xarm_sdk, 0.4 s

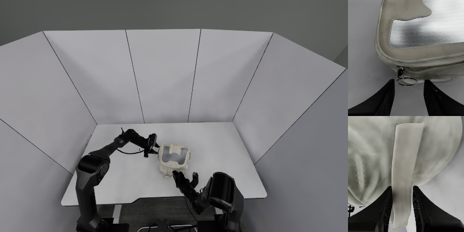R 235 -62 82, 80 48 -37, -37 -9 -92, 24. L 381 50 117, 3 -65 -76, -98 15 -16, 38. Camera -89 -34 904, 70 -3 -71, -3 -100 1
right.set_servo_cartesian([234.9, -62.4, 81.8, -111.6, 5.9, -61.1])
right.set_gripper_position(209)
left.set_servo_cartesian([380.8, 49.5, 117.1, -168.2, -38.8, -106.1])
left.set_gripper_position(324)

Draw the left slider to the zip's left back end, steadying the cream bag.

right.set_servo_cartesian([234.2, -60.3, 82.7, -111.3, 5.9, -60.8])
right.set_gripper_position(185)
left.set_servo_cartesian([384.1, 46.6, 114.8, -168.1, -38.8, -108.0])
left.set_gripper_position(316)
